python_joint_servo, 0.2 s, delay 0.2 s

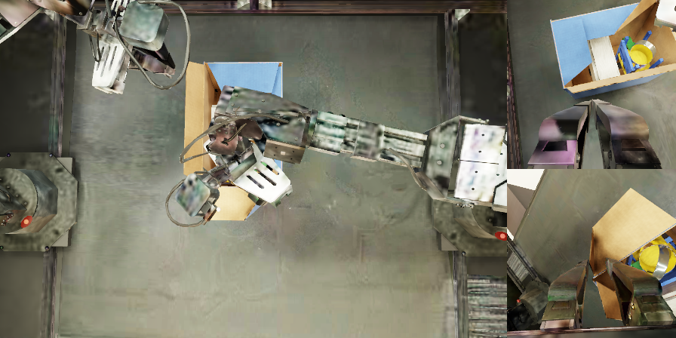R joints -13 30 -31 25 104 -56, 10 -11 186, -46 -16 -87, 59 68 -43, 21. L joints 49 -6 15 -35 67 72, 213 135 239, -14 -58 -81, -97 23 1, 0. Camera -11 -10 848, 10 1 -99, 1 -100 -1
right.servo_j([-0.229, 0.529, -0.535, 0.444, 1.812, -0.972])
right.gripper.move(0.021)
left.servo_j([0.852, -0.110, 0.254, -0.617, 1.169, 1.251])
left.gripper.move(0.000)

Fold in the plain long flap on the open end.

right.gripper.move(0.022)
left.servo_j([0.816, -0.160, 0.399, -0.678, 1.059, 1.315])
